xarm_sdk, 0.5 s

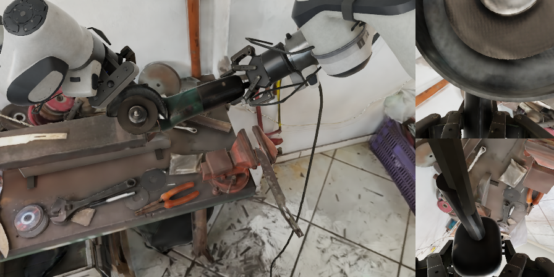R 565 -113 315, 14 77 -62, -90 -16 -40, 70. L 644 138 326, 42 -28 -86, -36 82 -45, 34. Camera -5 65 926, 58 -13 -81, -21 -98 0
right.set_servo_cartesian([565.2, -113.4, 315.4, -146.8, 42.4, -56.2])
right.set_gripper_position(677)
left.set_servo_cartesian([643.9, 138.4, 325.8, -152.6, 14.1, -148.9])
left.set_gripper_position(324)

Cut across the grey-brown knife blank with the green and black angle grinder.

right.set_servo_cartesian([602.9, -53.3, 305.4, -162.8, 43.5, -71.2])
right.set_gripper_position(302)
left.set_servo_cartesian([689.7, 195.8, 324.4, -155.2, 4.1, -155.8])
left.set_gripper_position(4)
